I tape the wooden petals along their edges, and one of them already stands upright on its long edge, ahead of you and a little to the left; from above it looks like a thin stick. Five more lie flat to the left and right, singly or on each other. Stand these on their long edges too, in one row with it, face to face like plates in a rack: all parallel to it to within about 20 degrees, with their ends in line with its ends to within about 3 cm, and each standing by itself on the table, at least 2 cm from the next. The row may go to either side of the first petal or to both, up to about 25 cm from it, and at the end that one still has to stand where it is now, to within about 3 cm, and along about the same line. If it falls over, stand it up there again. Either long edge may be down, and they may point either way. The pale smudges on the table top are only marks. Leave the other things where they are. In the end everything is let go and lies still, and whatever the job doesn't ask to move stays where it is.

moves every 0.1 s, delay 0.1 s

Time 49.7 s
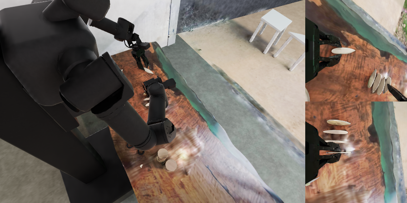C556 R510737399517598506535500407004e496649313 L488740487533591473438500422029e407625475

L498501500
L498501500
L498501500
L498501500
L498501500
L499501500
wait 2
R500500500500501500514 L500492497498498500490
R500500500500501500514 L501483495496495500490
R500500500500500500511 L507479486493490499490
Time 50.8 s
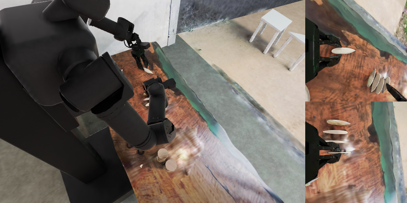C556 R510737399517598506535500406009e496649313 L487739486532591473440497420029e406624476

R500500500500500500505 L512480478490487499490
R500492500 L514483472489486500490
R500485500 L515485472489486500490
R502478502505499502500 L515487470489486500490
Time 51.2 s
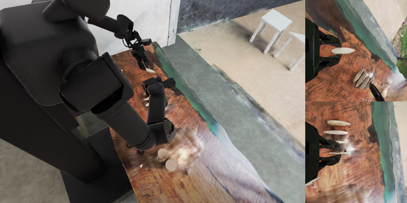C556 R510735399517598506535500406017e497648312 L491732477538586467457485411029e402623477

R504475502508498504500e515490481 L514489471489486500490
R509475504510498505509e518487479 L514489471489486499490
R512475508512497505509 L515490470489485500490
R514476510513496505507 L514491469488486500490e494513491
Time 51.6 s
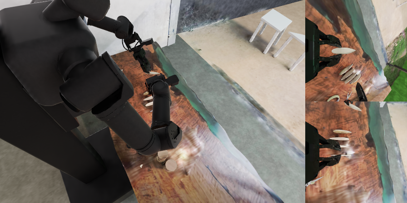C556 R510725402510598519537514408021e501645307 L496728465545581462477470407029e400624476

R514478511513497506500 L515490469488486499490e493515489
R515478512512497506500 L514491470489485500490
R515479513512497505500 L513491470489485500490
R517480514513497505500 L514490469488486500490
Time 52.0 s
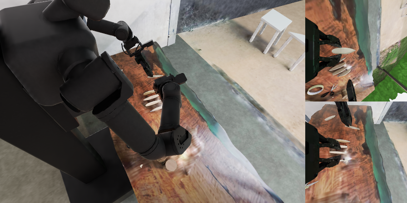C556 R513716408499593538540535415025e506641301 L501724453553575460498454411029e398629472

R515481514512497506500 L513492470488486500490
R516483515512498506500 L514491470489485500490
R515483518513497506500 L513491470489485500490
R513489517511497505500 L512491471489487499490
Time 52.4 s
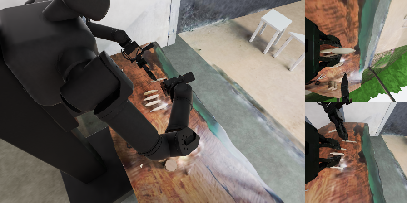C556 R517709415488583555540554426025e510638301 L506721441561569461517441421029e395634468

R512493517509498504500 L510493477491489500490e491516481
R507496516508499504500 L508494482493491500490e493514483
R504497509504499502500 L506494489496494499490
R501502505502499501500 L505496493497495500490
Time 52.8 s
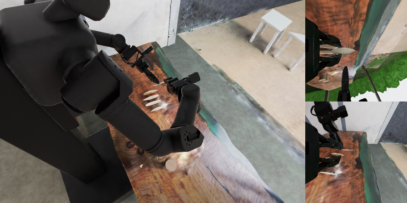C556 R521706421482575564538565435025e512636304 L509718432566565462527432432029e392640461

R499504507 L506495492496495500490
R498505506 L506495491496495499490
R498503506 L505496493497496499490
R499502505502500500500 L504497494498496500490
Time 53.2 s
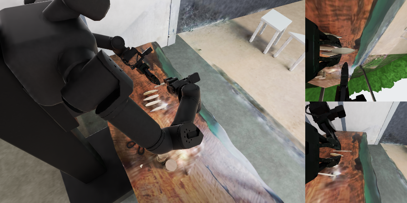C556 R521708423481574565538566436025e512637306 L511717428568563463532429437029e390642459

R498503505 L505496495498496500490
R498504504501500501500 L505495494497496499490
R498503504 L504496496497497499490
R499501502 L502498498
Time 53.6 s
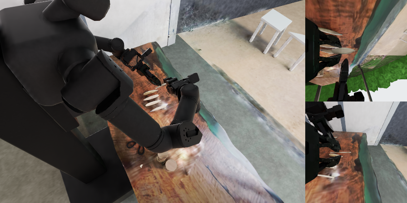C556 R521710425481572566538568437025e512637307 L512716426570562464535427441029e389643457

L502498501
L502498501
L502499501
L502498501
L502498502
L502499502
L502499502
L502498502
L502498502
L502499502
L502499502
L502498502
R498505503 L502498502
R496509505 L502499502
R494510506 L502499502
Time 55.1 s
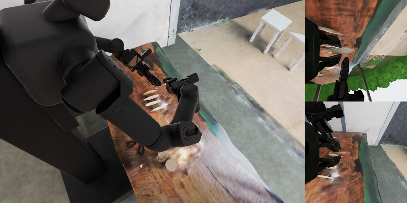C556 R520711426480572566538568437025e512638308 L512716425570561464535426442029e389643456

R495508505 L502498502
R497506504 L502498502
R498506504499500501494 L502499502
R498506504500500501494 L502499502
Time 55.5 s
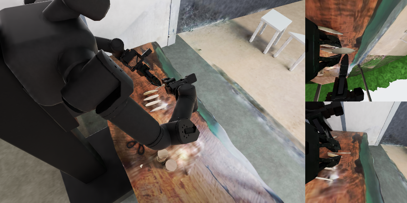C556 R518713428480572566538568437025e511639310 L512716425570561464535426442029e389643456

R498505505500500500495 L502498502
R499506504 L502498502
R500503503500500500480 L502499502
R501501501500500500480 L502499502
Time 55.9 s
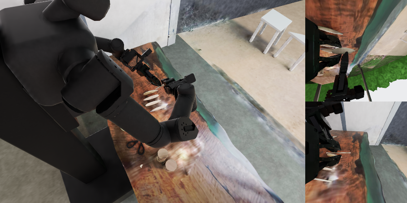C556 R517715429479572566538568437017e510639313 L512716425570561464535426442029e389643456

R501501500500501500487 L502498502
L502499501
L502499501
L502498501
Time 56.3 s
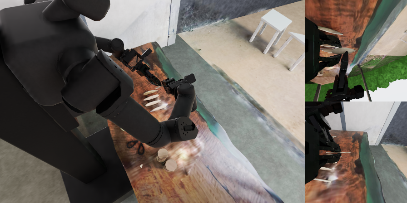C556 R518716430480572566538568437004e510639313 L512716425570561464535426442029e389643456

L502498501
L502498501
L502498501
L502498501
L502499501
L502499501
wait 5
L501499501500500500515
L501499500500500500515
L493494504501499501512
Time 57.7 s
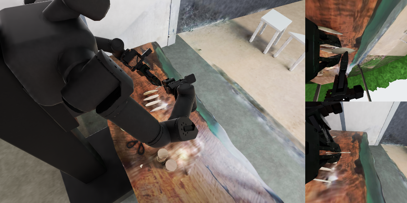C556 R518715430480572566537568437004e510639313 L513716426571561464535426442034e389643457

L484490507501499501506
R500502494497500499497 L475493512504498504500
R500503490495501498497 L469498514506496507500
R500503486494501497497 L467500514506495507517
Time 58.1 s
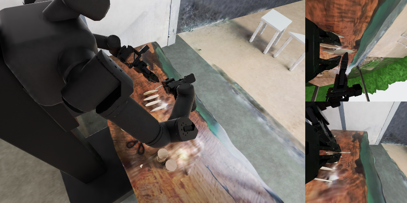C556 R517716429480574565538566435004e510640312 L507712430570565469539430441043e383640459

R501503483493502496497 L466503514505495507517
R501502482493502496497 L466505514505495507513
R499502482493502496497 L467506515506495507506
R500502482493502496497 L467506514506495508500
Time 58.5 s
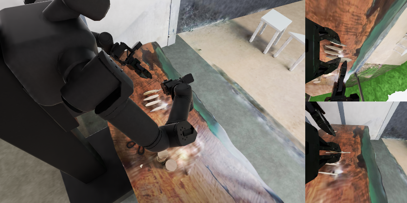C556 R517717422486581557539557428004e509640308 L495712437566573481550438439059e374634460

R499502483493502496497 L467506514506495508500e480488498
R500502482493503496497 L467506514505495507500e480489497
R499502483493502497497 L466507515505494507500
R500502482493502497497 L466508515506494508500
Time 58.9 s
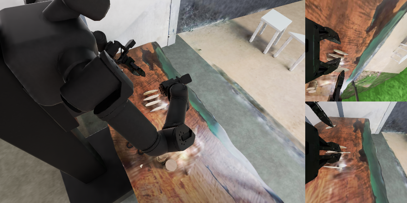C556 R516718415492587548540547422004e508640304 L483714444560580493561449440060e367629461

R501501483493502496497 L467508514506495508500
R499502482493502496497 L467508514506496507500
R499502482493502496497 L467508515506495507500
R498503481493502496497 L467508514505495508500
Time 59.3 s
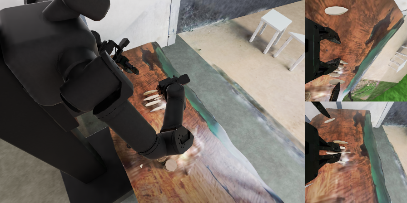C556 R516718408498592539540537416004e506641302 L471717452552585505570460441060e361623461

R499503482493502497497 L468508513505495508500
R499503482492502497497 L468508515506495508500
R499503483492502496497 L467509514506495508500
R498503483493502496497 L468510514506495507500e490495494
